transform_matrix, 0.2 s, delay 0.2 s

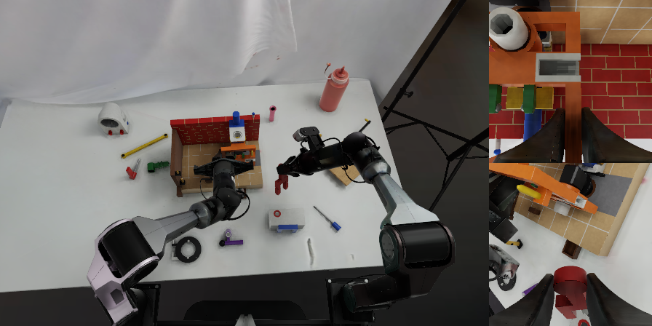R 332 -126 173, 12 68 -72, 42 -70 -58, 25. L 396 47 146, 86 5 -50, -6 100 0, 11. Camera -7 -10 940, 42 0 -91, -3 -100 -1
right matrix: 0.901 0.415 0.123 0.332 0.229 -0.698 0.678 -0.126 0.368 -0.583 -0.724 0.173; gripper: 0.025
left matrix: -0.499 -0.060 0.865 0.396 -0.034 0.998 0.050 0.047 -0.866 -0.005 -0.500 0.146; gripper: 0.011

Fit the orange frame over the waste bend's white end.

right matrix: 0.988 0.087 0.130 0.355 -0.018 -0.764 0.645 -0.131 0.155 -0.640 -0.753 0.159; gripper: 0.000
left matrix: -0.500 -0.060 0.864 0.396 -0.032 0.998 0.051 0.047 -0.865 -0.002 -0.501 0.146; gripper: 0.000
